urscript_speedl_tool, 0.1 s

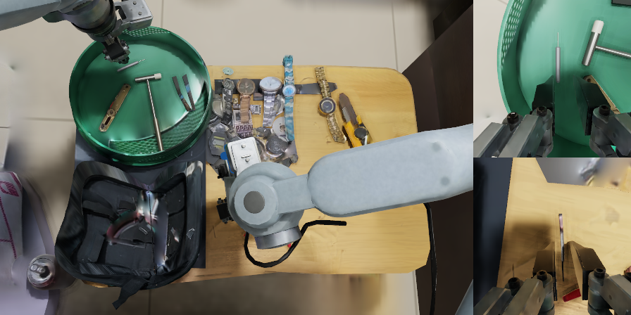R 87 899 125, -3 99 10, 96 0 27, 16. L -128 849 393, 12 99 7, 47 0 -88, 18. Camera 914, 9 97 24, 100 -9 0

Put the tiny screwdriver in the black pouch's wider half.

speedl(in_tool([0.000, 0.000, 0.000, 0.00, 0.00, 0.00]), a=5) # right
rq_move(218) # right
speedl(in_tool([-0.005, -0.011, 0.007, 0.02, -0.03, 0.04]), a=5) # left
rq_move(213) # left
